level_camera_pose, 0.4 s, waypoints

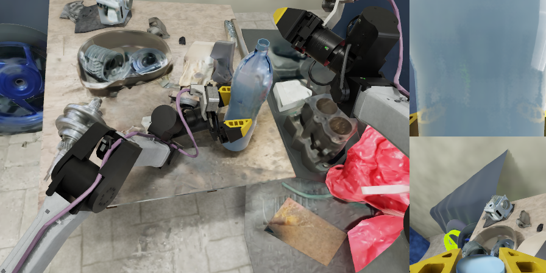R 191 370 536, -66 0 75, 60 61 52, 26. L 140 548 437, 93 -35 11, 12 0 -99, 77. Camera 700, 7 84 54, 100 -9 0
R548592384434500575560561552026 L535637359593465511512500401077

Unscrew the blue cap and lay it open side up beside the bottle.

R552614389439533572559580513015 L535638359593465511511498401066
